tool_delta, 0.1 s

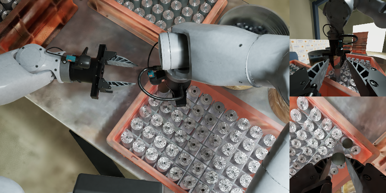R 88 855 279, 4 100 -2, -9 2 100, 32. L -30 766 290, 99 -4 -11, -11 0 -99, 47. Camera 999, 0 96 29, 100 0 0

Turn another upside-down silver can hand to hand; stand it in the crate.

R498502440497501500488 L500500500500500500501
